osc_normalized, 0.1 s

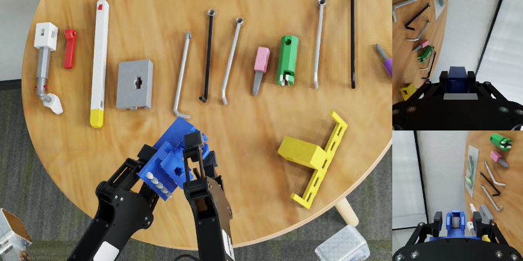R 454 -24 137, 94 28 -19, -18 -6 -98, 41. L 444 35 138, 91 -39 -14, 18 8 98, 24. Camera 309 -208 715, 28 31 -91, 10 -95 -29

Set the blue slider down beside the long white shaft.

[0.007, 0.005, 0.001, 0.000, 0.000, 0.000, -0.16, 0.000, 0.000, 0.000, 0.000, 0.000, 0.000, 1.00]
